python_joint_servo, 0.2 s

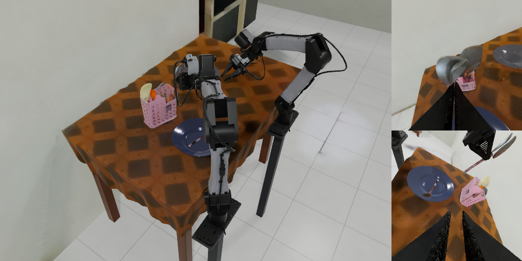R joints -8 69 54 -47 -58 -93, 275 -204 220, 38 80 -46, 85 -10 52, 23. L joints -51 97 81 -11 -37 1, 387 -10 275, 91 -18 -37, -30 -91 -30, 3. Camera -258 837 983, 40 -61 -68, -84 -55 0
right.servo_j([-0.143, 1.199, 0.948, -0.817, -1.013, -1.628])
right.gripper.move(0.023)
left.servo_j([-0.894, 1.691, 1.408, -0.193, -0.646, 0.023])
left.gripper.move(0.003)

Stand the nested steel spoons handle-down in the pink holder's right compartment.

right.gripper.move(0.024)
left.servo_j([-0.857, 1.775, 1.441, 0.064, -0.711, -0.146])
left.gripper.move(0.000)
